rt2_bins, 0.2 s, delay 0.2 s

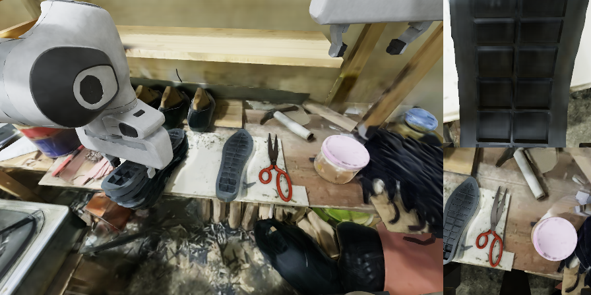R 334 -224 329, 2 -1 -100, 4 -100 1, 78. L 301 193 100, -17 4 -98, -37 -93 3, 78. Camera 39 7 437, 68 -3 -74, -4 -100 0

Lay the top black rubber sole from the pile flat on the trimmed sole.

0 128 128 128 128 128 128 0 128 128 128 128 128 128 0
